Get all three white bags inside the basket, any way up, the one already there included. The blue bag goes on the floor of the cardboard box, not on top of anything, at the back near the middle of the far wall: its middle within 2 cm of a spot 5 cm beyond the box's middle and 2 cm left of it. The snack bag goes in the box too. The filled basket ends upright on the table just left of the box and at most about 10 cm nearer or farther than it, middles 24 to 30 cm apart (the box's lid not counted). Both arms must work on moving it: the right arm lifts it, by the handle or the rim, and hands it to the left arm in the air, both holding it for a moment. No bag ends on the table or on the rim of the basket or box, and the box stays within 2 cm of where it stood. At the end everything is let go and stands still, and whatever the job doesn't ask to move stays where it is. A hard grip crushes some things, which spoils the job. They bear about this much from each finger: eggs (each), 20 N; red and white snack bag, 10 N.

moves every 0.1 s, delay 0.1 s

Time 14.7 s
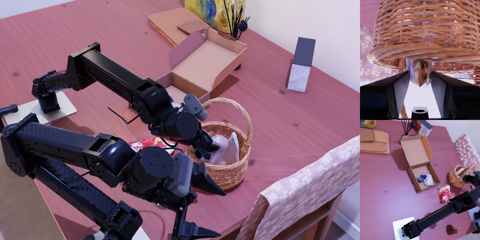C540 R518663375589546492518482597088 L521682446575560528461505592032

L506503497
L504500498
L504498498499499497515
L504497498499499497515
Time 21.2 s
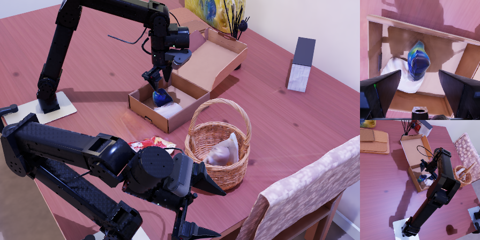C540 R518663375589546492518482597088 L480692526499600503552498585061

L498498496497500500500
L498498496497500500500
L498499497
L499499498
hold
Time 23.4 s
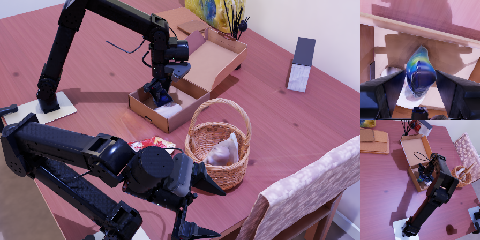C540 R518663375589546492518482597088 L480704525500600500553500585046

L499501499500500500491
L499501499500500500491
L499501500500500501491
L499501500500500501491
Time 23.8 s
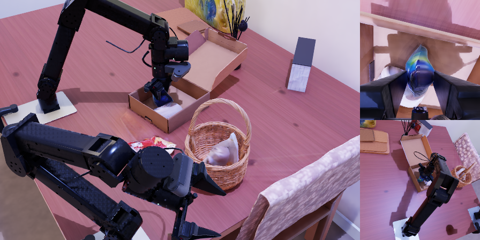C540 R518663375589546492518482597088 L480704525500600500553500585037

L500501500500500500491
L499501500500500500495
L499501500500500500495
L499495500500500501495
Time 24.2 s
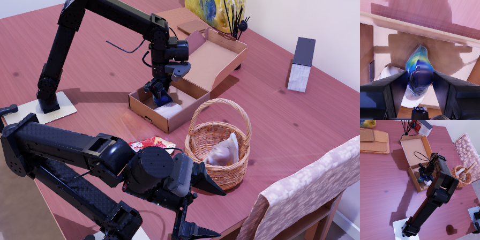C540 R518663375589546492518482597088 L480704525500600500553500585036

L499490500500500501506
L499485500
L501483500
L501487500
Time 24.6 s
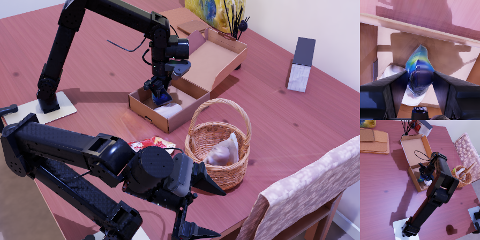C540 R518663375589546492518482597088 L480701525498600500553501585036

L501493501
L501496501
L502496501
L502496501
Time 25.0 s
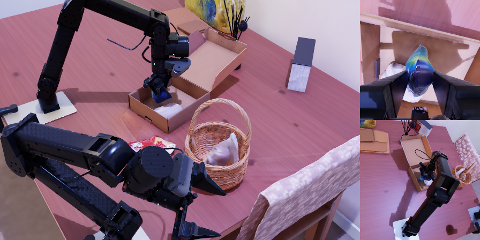C540 R518663375589546492518482597088 L480700525498600500553501585036

L502496501
L502496501
L501498500
hold
hold
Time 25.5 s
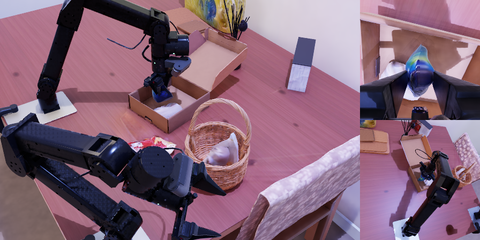C540 R518663375589546492518482597088 L480699525499600500553500585036

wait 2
L509499505500508500500
L517499509500515500500
L521500512500519500500
L520502511500521501500
L520501510500521501500
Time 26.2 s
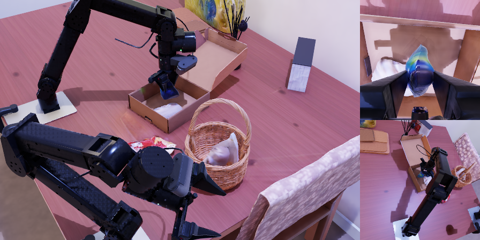C540 R518663375589546492518482597088 L487698528501600500566500575036

L518502509500520501500
L511502507500515502500
L507505505500512502500
L506507504500510502500
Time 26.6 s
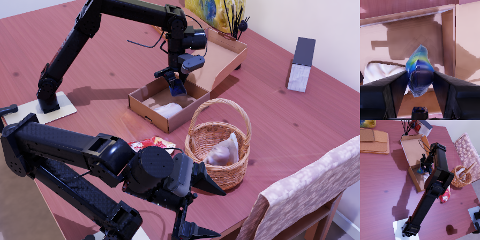C540 R518663375589546492518482597088 L494698531501600500581499559036

L505506503500507501500
L502507502500504501500
L500509501
L500510501
